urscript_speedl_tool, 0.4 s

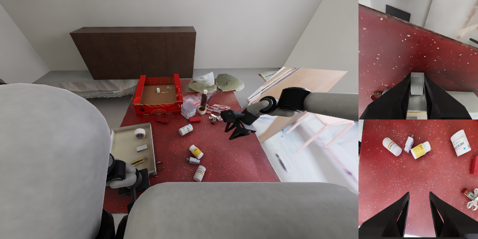R 218 438 334, -41 91 -7, -18 0 98, 39. L -159 561 154, 0 100 0, -96 0 -29, 24. Base. Camera 575, 0 72 69, 100 0 0

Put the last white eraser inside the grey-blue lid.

speedl(in_tool([0.000, 0.000, 0.000, 0.00, 0.00, 0.00]), a=5) # right
rq_move(141) # right
speedl(in_tool([-0.003, -0.002, -0.003, 0.00, 0.00, 0.00]), a=5) # left
rq_move(254) # left
set_base([0.000, 0.000, 0.000])
